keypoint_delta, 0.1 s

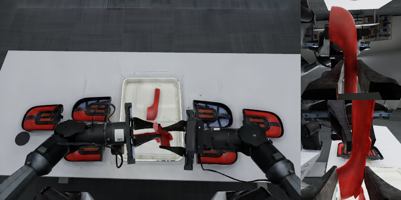R 33 597 166, -92 37 13, 9 -14 99, 43. L 6 550 172, 98 14 10, -9 -9 99, 21. Camera 856, -1 90 43, 100 2 0

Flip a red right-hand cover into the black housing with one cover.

R500500500501498513499502487 L500500500502502479498498521
